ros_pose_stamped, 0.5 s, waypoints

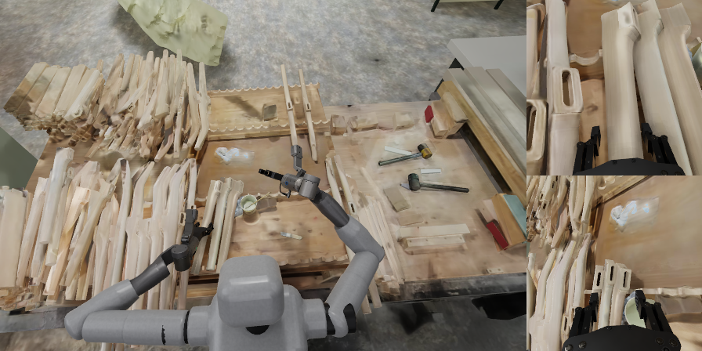R 559 -58 253, 63 54 -55, 9 -76 -65, 47. L 428 225 59, 77 -18 -61, -14 -98 10, 53. Camera -95 -15 1206, 56 -3 -83, -5 -100 0
right_pose: {position: {x: 0.5591, y: -0.0575, z: 0.2525}, orientation: {x: -0.878, y: 0.078, z: -0.330, w: 0.339}}
right_gripper: {position: 0.0468}
left_pose: {position: {x: 0.4276, y: 0.2249, z: 0.0587}, orientation: {x: 0.896, y: -0.041, z: 0.436, w: 0.078}}
left_gripper: {position: 0.0530}

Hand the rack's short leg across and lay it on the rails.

right_pose: {position: {x: 0.5586, y: -0.0591, z: 0.2473}, orientation: {x: -0.881, y: 0.079, z: -0.326, w: 0.334}}
right_gripper: {position: 0.0476}
left_pose: {position: {x: 0.4264, y: 0.2232, z: 0.0578}, orientation: {x: 0.896, y: -0.041, z: 0.436, w: 0.078}}
left_gripper: {position: 0.0469}
